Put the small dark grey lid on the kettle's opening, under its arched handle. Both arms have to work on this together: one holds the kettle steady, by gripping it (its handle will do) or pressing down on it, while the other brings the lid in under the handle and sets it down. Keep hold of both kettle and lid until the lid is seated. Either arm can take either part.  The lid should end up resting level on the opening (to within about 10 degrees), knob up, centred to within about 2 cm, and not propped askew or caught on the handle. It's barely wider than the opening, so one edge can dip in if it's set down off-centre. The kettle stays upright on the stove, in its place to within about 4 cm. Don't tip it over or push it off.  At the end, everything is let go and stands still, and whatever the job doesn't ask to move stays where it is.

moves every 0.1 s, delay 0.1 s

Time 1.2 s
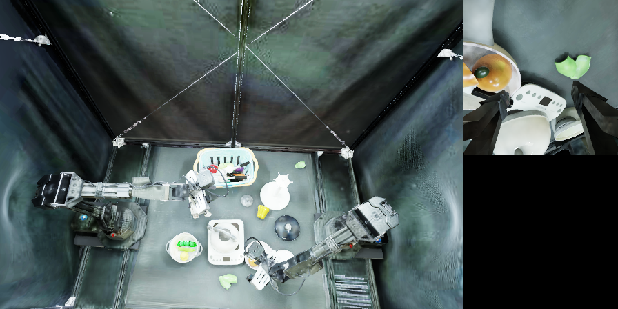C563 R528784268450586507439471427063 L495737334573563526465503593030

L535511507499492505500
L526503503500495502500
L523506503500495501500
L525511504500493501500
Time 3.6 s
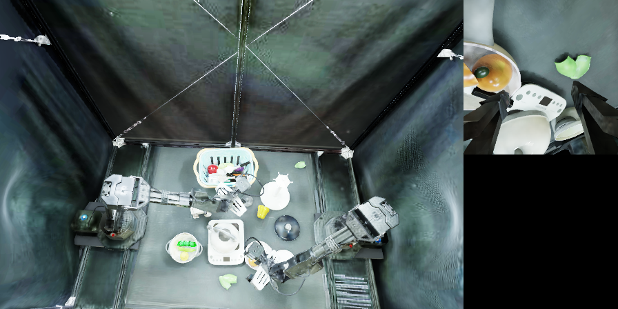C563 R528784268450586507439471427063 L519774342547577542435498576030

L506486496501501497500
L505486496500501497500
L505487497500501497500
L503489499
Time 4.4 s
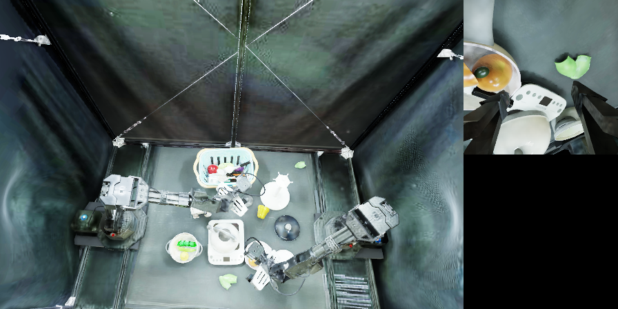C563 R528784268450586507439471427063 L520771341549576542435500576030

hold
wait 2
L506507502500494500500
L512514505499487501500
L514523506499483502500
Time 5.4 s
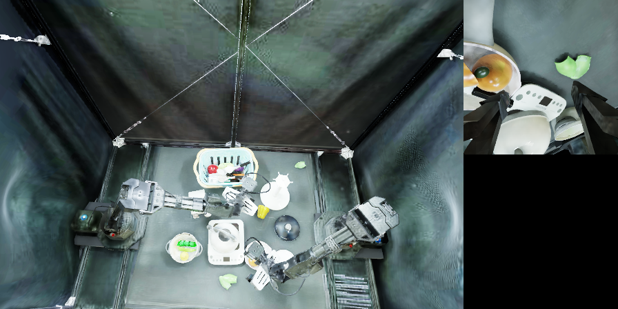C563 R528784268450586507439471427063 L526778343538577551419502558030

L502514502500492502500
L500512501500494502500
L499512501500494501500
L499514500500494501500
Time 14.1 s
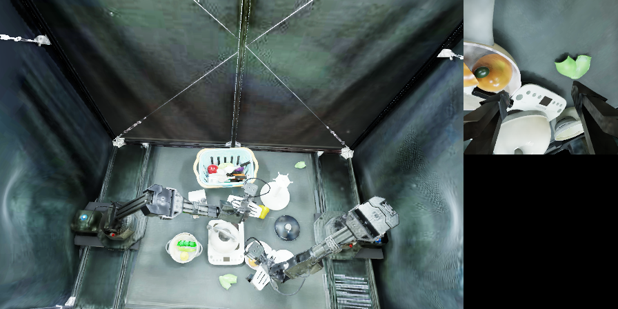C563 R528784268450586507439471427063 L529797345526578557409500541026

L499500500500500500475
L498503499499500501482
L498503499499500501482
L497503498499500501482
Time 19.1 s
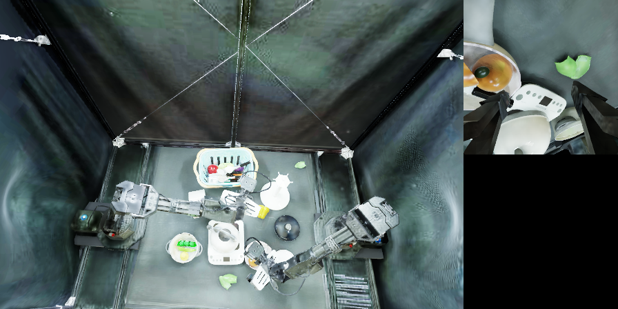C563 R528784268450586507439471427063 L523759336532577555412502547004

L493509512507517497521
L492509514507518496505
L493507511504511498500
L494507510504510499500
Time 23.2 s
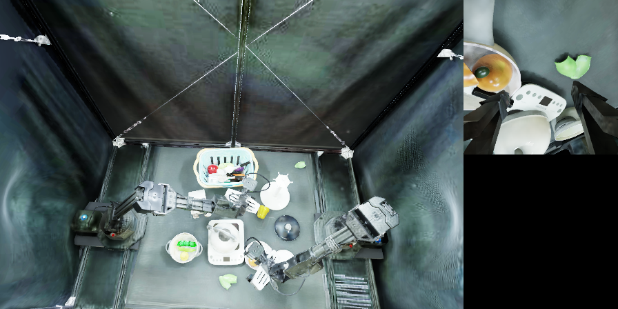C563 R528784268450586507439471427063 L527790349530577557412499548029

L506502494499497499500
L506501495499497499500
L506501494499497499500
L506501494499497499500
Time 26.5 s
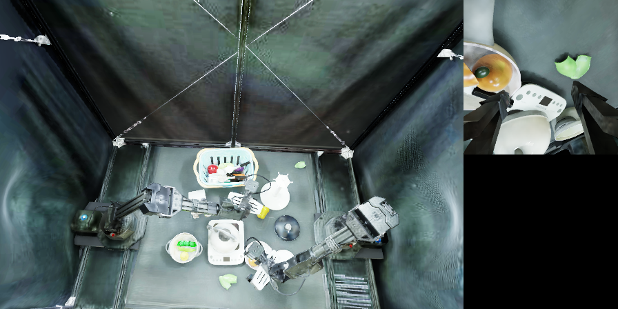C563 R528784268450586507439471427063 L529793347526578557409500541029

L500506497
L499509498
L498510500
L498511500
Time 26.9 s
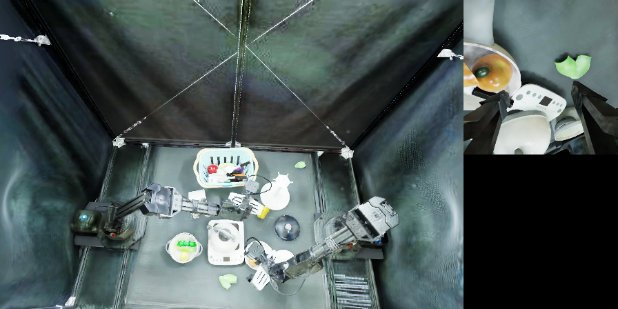C563 R528784268450586507439471427063 L530793347526578557409501541029

L498511500
L496512500
L496512500
L496513501
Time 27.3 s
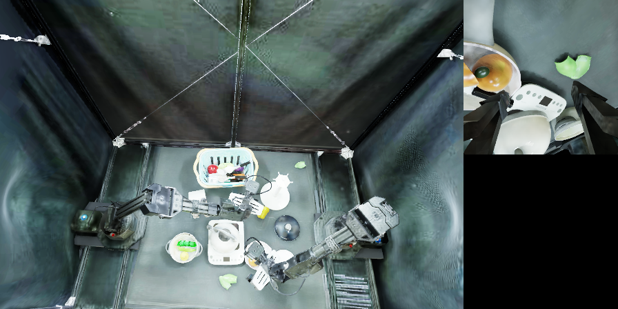C563 R528784268450586507439471427063 L530793347527578557409501541029

L496514500
L495513501
L495512501
L495513501
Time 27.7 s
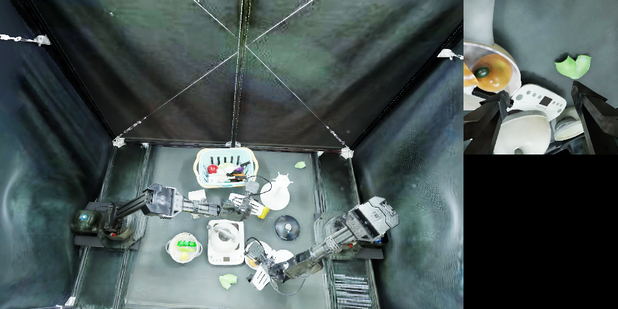C563 R528784268450586507439471427063 L530794347527578557409501541029

L495513500
L494514500
L494514501
L494514500
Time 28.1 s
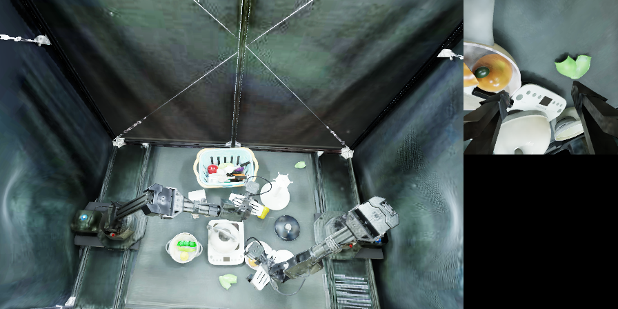C563 R528784268450586507439471427063 L531795347527577557409502541029

L494514501
L494514501
L494514501
L493514501
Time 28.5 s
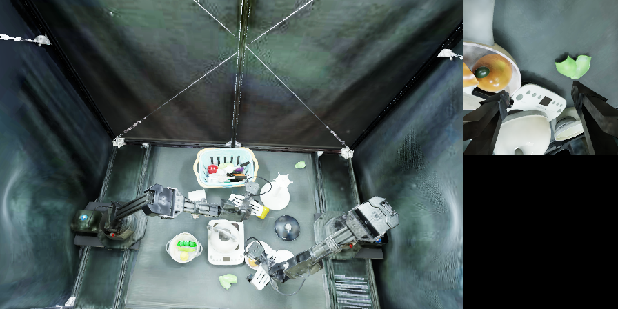C563 R528784268450586507439471427063 L531796347527577557409502541029

L500500500500500500500
L500500500
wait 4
L498500500499500502500
L498497500499499503500
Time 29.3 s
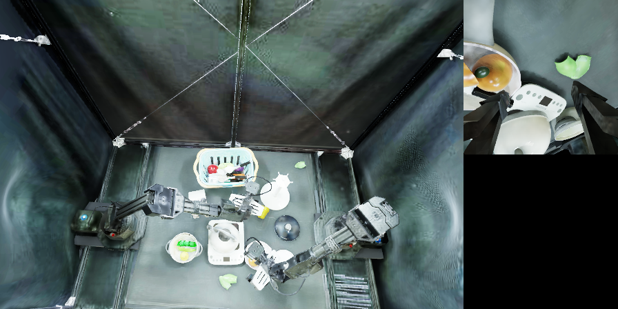C563 R528784268450586507439471427063 L531796347527577557409502541029

L495497501
L493498501
L493498500
L494500501
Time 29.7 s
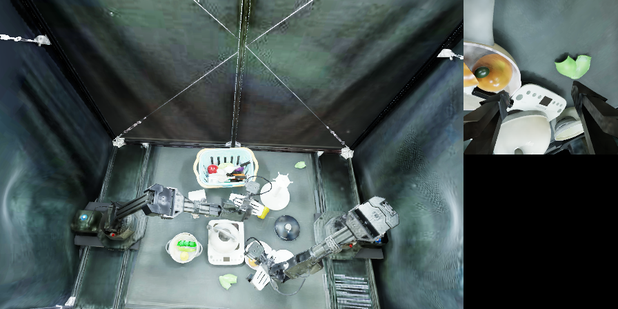C563 R528784268450586507439471427063 L530795346526578557409500540029

L495503501
L497504500
L497506501
L497507500
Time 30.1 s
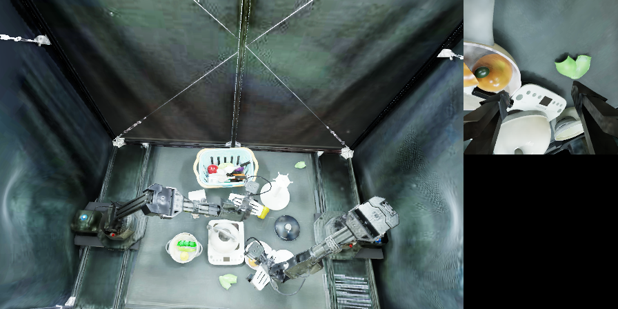C563 R528784268450586507439471427063 L530795346526578557409501540029

L497510501
L496510501
L496509501
L495509501
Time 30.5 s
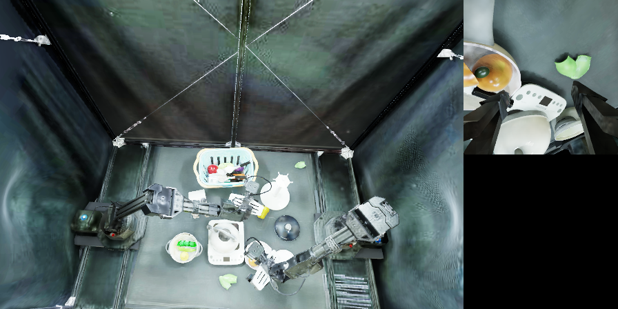C563 R528784268450586507439471427063 L530795346527578557409502540029

L495509501
L494510501
L495509501
L496507501
L498505501
L498503500
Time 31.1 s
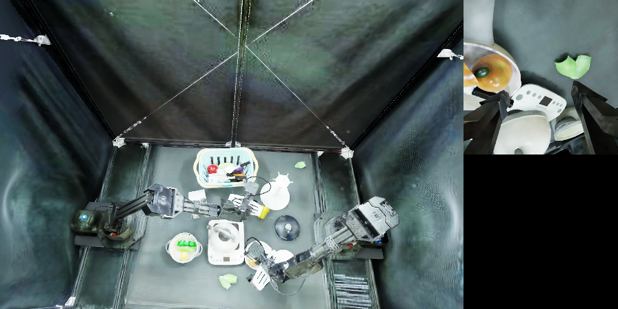C563 R528784268450586507439471427063 L529797346525578557409500541029

hold
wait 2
L499501500500501500492
L499500501500500500492
L499500500499500500494
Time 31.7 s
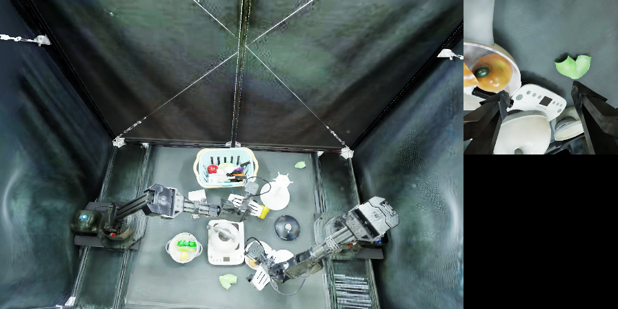C563 R528784268450586507439471427063 L529797347526578557409500541026

hold
hold
L499502499
L500501500500500500476
L499501500500500500476
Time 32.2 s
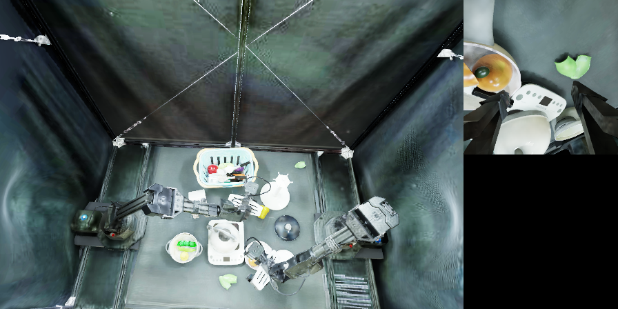C563 R528784268450586507439471427063 L529797347526578557409501541021

L499503500500500500481
L499503500500500501481
L499503500500500501481
L499502500
L500502499
L499503500
L500502500
L499503500
L499502500
L499503500
L500502500
L499502500
L499503500
L499497500
L500492499
L499484499
L500475498
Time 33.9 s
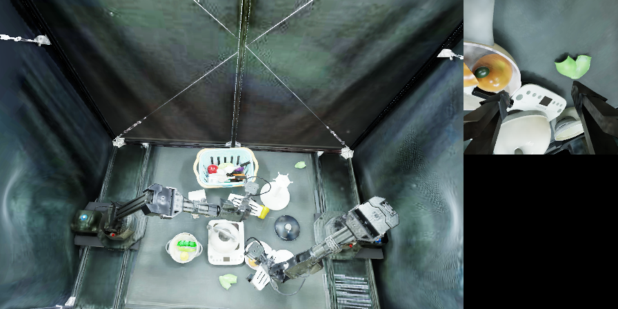C563 R528784268450586507439471427063 L529796346525578557409499541019

L503476498
L505479500501500497490
L507482501501500496490
L507483500501501496490
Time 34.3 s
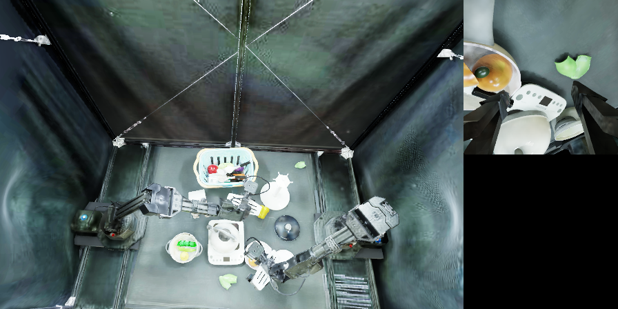C563 R528784268450586507439471427063 L527795346523579556408498540019

L508483500501501496490
L507484500501501497490
L505488500
L505490500
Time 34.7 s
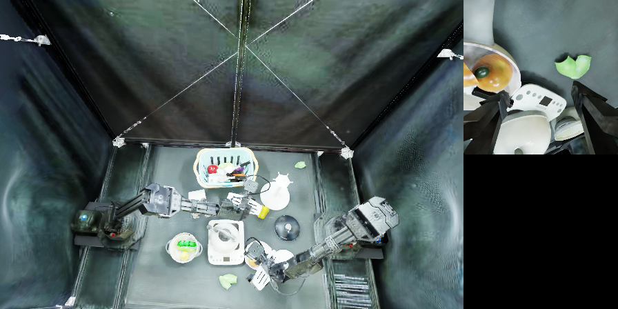C563 R528784268450586507439471427063 L528792346524579557408499540019

L504495499
L503497499
L501498499
hold
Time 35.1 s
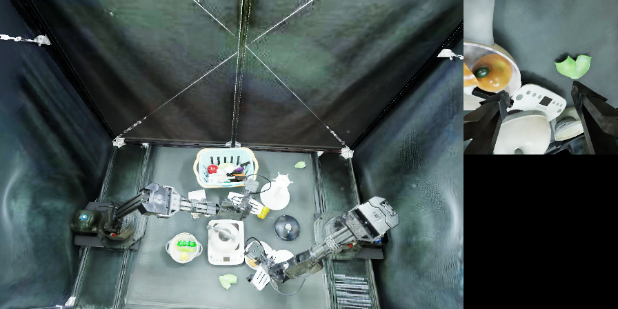C563 R528784268450586507439471427063 L529791346525578557409500541019

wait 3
L499490500
L499481498500501500490
L497467496500502499490
L496459492
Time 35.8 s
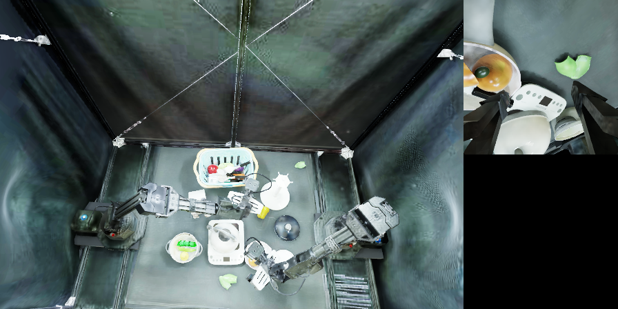C563 R528784268450586507439471427063 L528786346526578557409500542019

L491452485499502500490
L488450480499503501490
L485450474499503500490
L483454469500503500490
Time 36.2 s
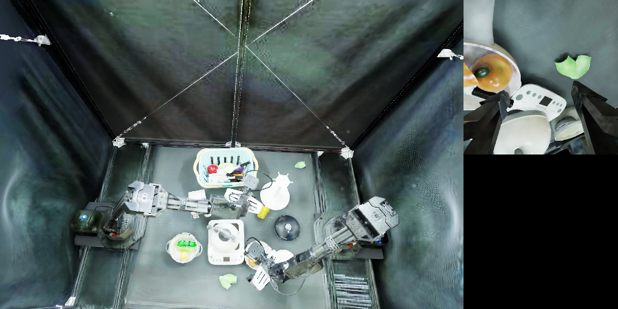C563 R528784268450586507439471427063 L525768341528578556411500545019

L479460463500503501490
L475466460500504502490
L475476461499504502490
L476485464500503502490
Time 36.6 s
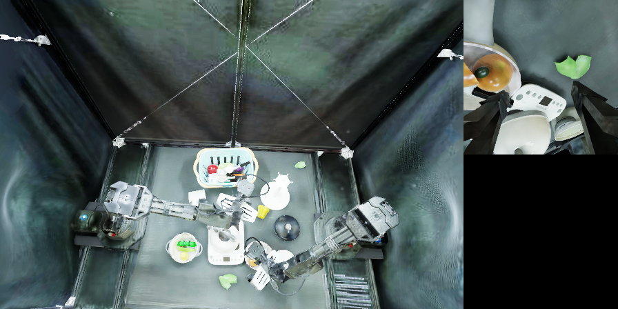C563 R528784268450586507439471427063 L519751328532578554413502549019

L479491470500502503490
L479495469
L478497468500501502490
L478499467500502502490
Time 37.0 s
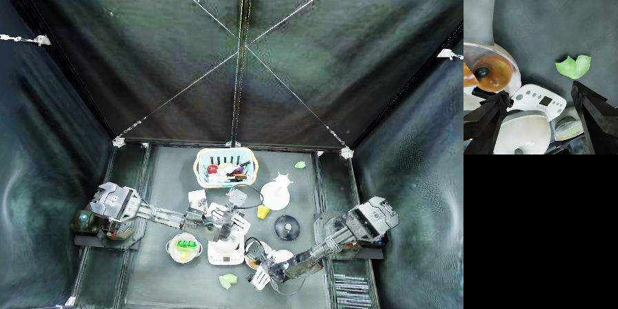C563 R528784268450586507439471427063 L511745317534578553415502552019

L478502467
L478505466501502502490
L478506466501502503490
L479509465501502503490
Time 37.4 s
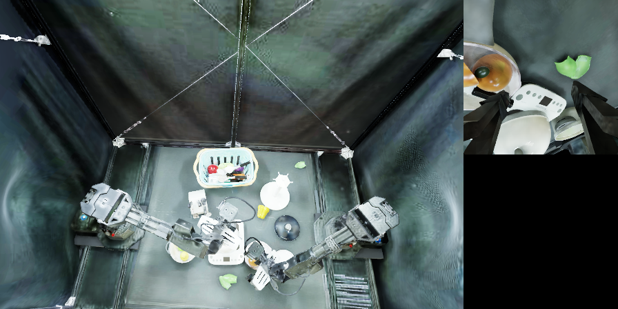C563 R528784268450586507439471427063 L504742304536578551416503555019

L478512466501502502490
L479513468
L479516468501502503490
L479520468502502503490
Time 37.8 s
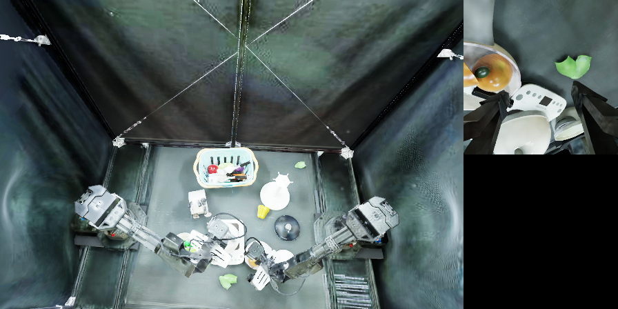C563 R528784268450586507439471427063 L497743292538578549418504557019

L480521470502502503490
L480526470502502503490
L481530471502501503490
L482533472502502503490
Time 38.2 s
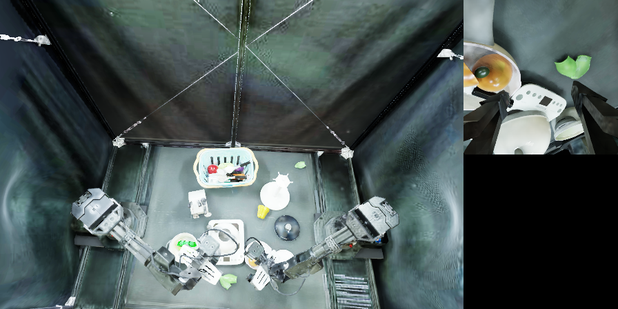C563 R528784268450586507439471427063 L490746280540578548420504560019

L483538475503502503490
L484542476502502503490
L485543479503502503490
L486545482503502503490
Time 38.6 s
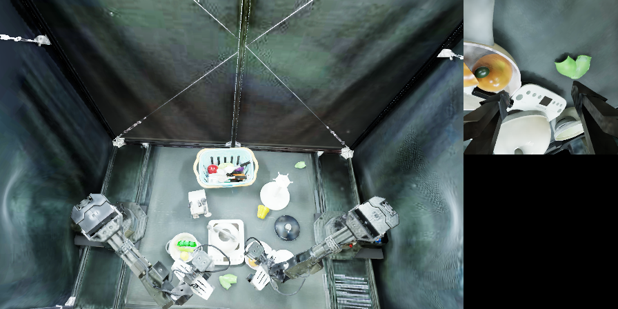C563 R528784268450586507439471427063 L485755270541579546422505562019

L487548485503502503490
L488549487503502503490
L491550491503502503490
L492548495503502503490
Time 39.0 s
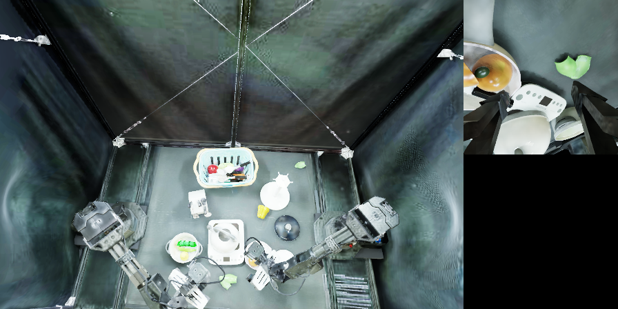C563 R528784268450586507439471427063 L481768263542579545424505564019

L493544499504501503490
L493538501503501503490
L494534502503501503490
L495530504503500502490
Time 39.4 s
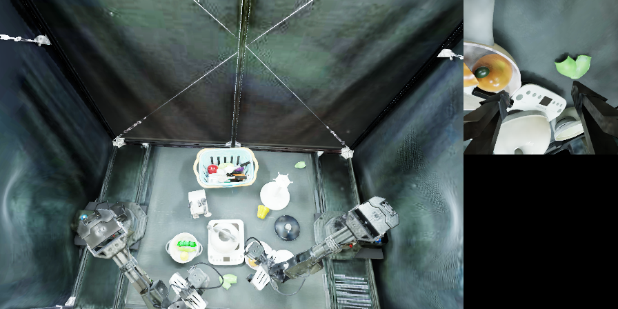C563 R528784268450586507439471427063 L480778260543579544425504566019

L495526505503500502490
L495523505503500502490
L495522505504500503490
L495522506504500503490
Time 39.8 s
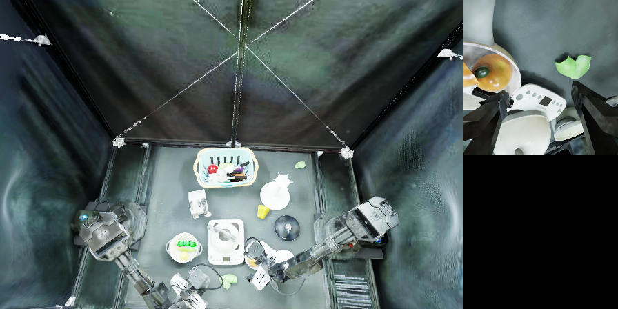C563 R528784268450586507439471427063 L480783260544579543426504567019

L495521506503500502490
L495520506503500502490
L494517506503500502490
L495515506503499503490
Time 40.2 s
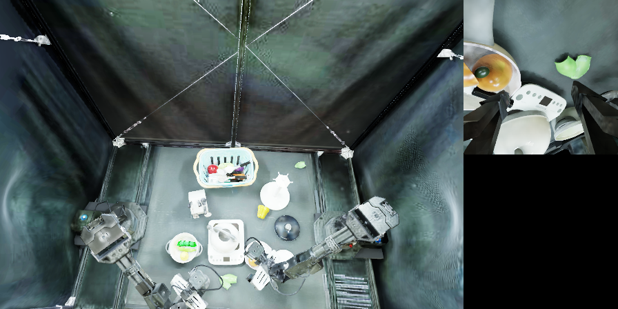C563 R528784268450586507439471427063 L480786260544579543426504568019

L494513506503499503490
L494513506503499503490
L495511506503499502490
L495511506503499502490
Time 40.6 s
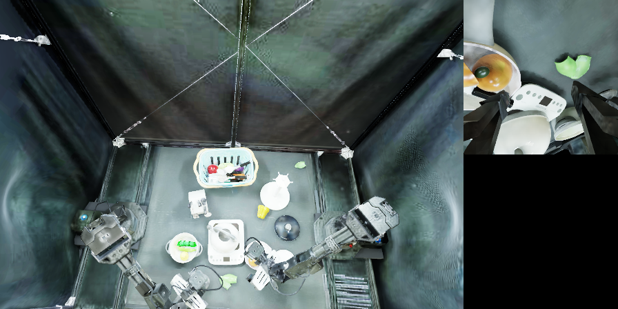C563 R528784268450586507439471427063 L480787260544579543426504568019

L496509505502499502490
L497505504
L498504503
L500501502
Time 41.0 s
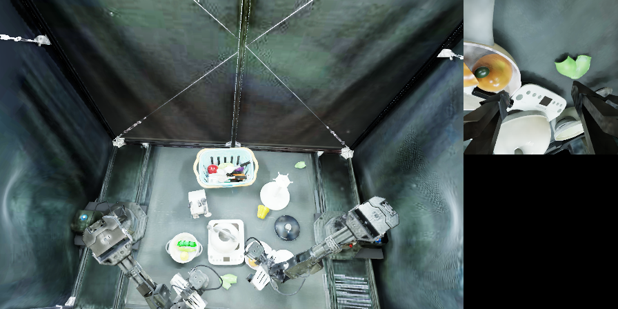C563 R528784268450586507439471427063 L479789261542579545426501567019

L500501502
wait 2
L501503500
L500506500
L500507500
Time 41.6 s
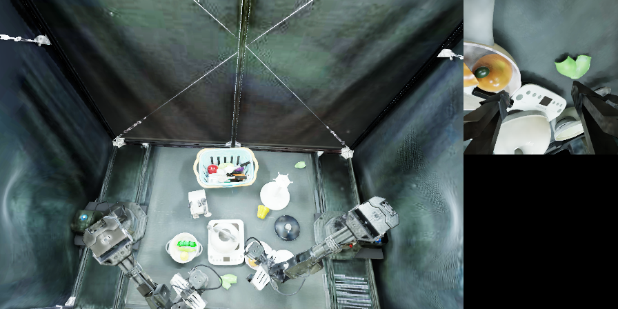C563 R528784268450586507439471427063 L479790261542579545426501567019

L501505499
L501505499
L501505500
L501504500
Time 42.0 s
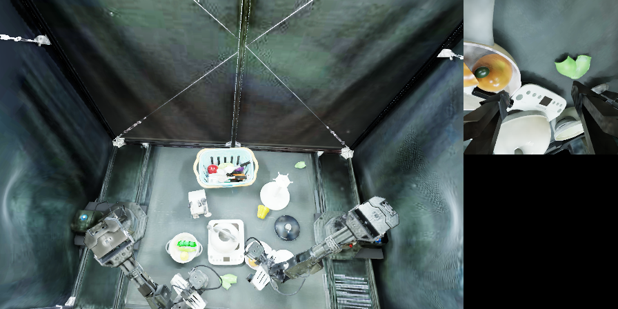C563 R528784268450586507439471427063 L479793261541579545426501567019

L500505500
L501505500
L501505501
L501504500
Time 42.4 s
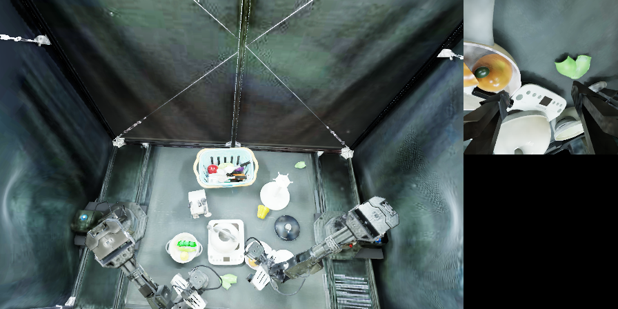C563 R528784268450586507439471427063 L479794261542579545426501567019

L501505500
L501505500
L501505500
L501505500
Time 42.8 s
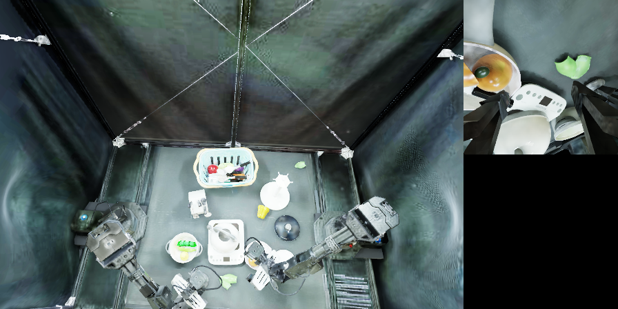C563 R528784268450586507439471427063 L479796261542579545426501567019

L501504500
L501505500
L500500500
hold
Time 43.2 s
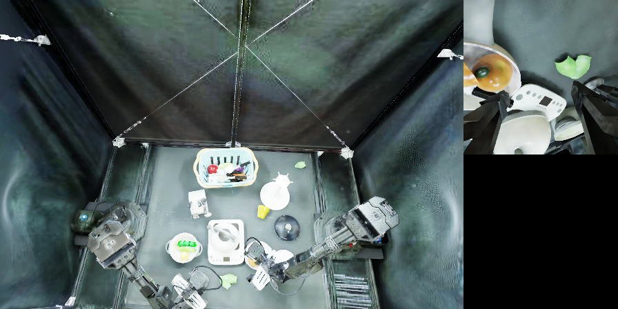C563 R528784268450586507439471427063 L479796261542578546426501567019

hold
hold
R498486505503500501475 L500501499500500500514
R497472510506501502475 L500500499500500500510
R495461512507501503486 L500500499500500500508
